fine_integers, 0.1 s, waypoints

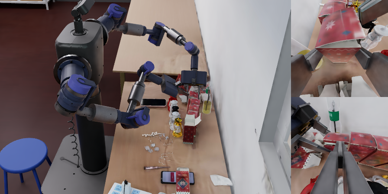R 515 150 153, 85 13 -50, 15 -99 -1, 0. L 557 184 107, 0 -77 -63, -100 -1 1, 59. Camera 448 -1558 1290, -9 82 -56, 99 11 0
51529,14988,15311,-26478,-1900,-15217,0,55722,18447,10729,17020,-16868,7979,5874

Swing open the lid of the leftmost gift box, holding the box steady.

52087,15037,15975,-26476,-2031,-15280,0,54873,18086,10720,16764,-16998,8031,4748
